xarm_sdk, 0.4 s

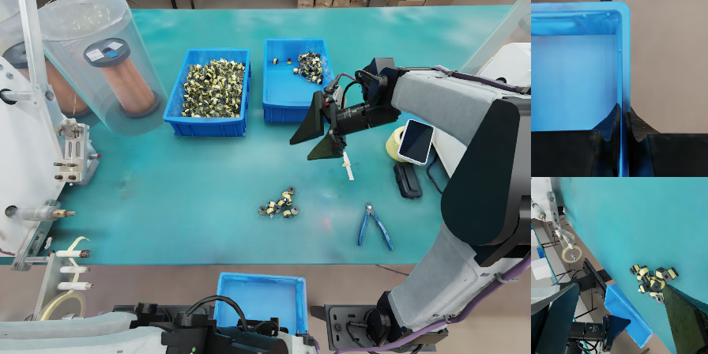R 368 -90 133, 12 83 -54, 9 -55 -83, 87. L -24 6 -14, -6 -54 -84, -100 4 4, 4. Camera 51 -3 550, 49 1 -87, 0 -100 -1
right.set_servo_cartesian([368.0, -90.3, 132.9, -123.2, -8.3, -2.8])
right.set_gripper_position(850)
left.set_servo_cartesian([-23.9, 5.6, -13.6, 177.2, -32.9, -91.0])
left.set_gripper_position(38)

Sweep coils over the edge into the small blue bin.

right.set_servo_cartesian([375.3, -46.8, 97.6, -108.0, -2.1, -0.2])
left.set_servo_cartesian([-15.2, -21.9, -38.7, 179.9, -40.3, -90.0])
left.set_gripper_position(0)
